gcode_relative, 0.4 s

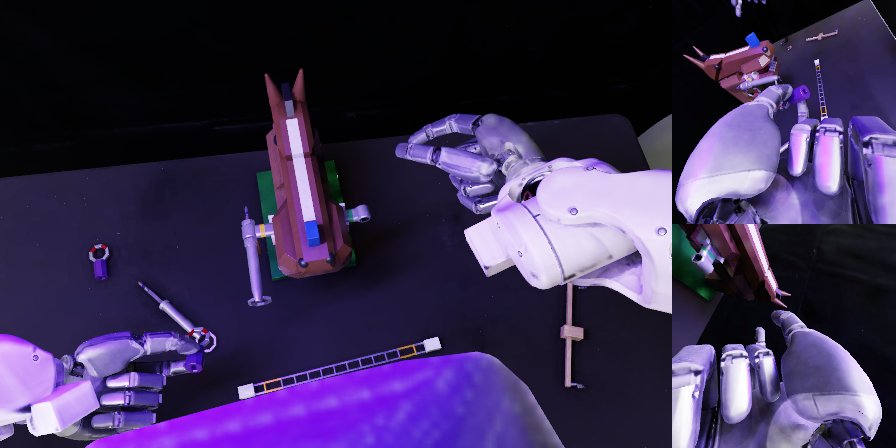R 507 -119 262, 39 81 -43, -57 58 58, 25, tips -48 -75 194, -45 -112 199, -27 -77 97, -7 -80 92, 12 -87 82. L 327 154 162, 15 -98 -8, -39 2 -92, 15, tips -44 79 187, -43 109 193, -27 81 96, -7 82 90, 12 88 79. Camera 173 13 798, 42 -6 -91, -13 -99 0

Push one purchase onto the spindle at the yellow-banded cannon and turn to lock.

T1 G91 G1 X0.0 Y0.0 Z0.0 A0.0 B0.0 C0.0 S24.8
T2 G91 G1 X112.9 Y2.4 Z-2.2 A3.1 B-10.6 C3.9 S0.0
